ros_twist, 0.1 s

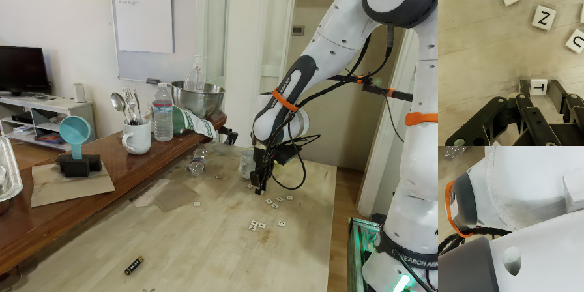R 395 -206 12, -1 0 -100, 25 97 0, 31. Camera 223 634 518, 35 -86 -38, -92 -39 5

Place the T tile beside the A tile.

twist: {linear: {x: 0.000, y: 0.000, z: 0.000}, angular: {x: 0.00, y: 0.02, z: 0.03}}
gripper: {position: 0.028}
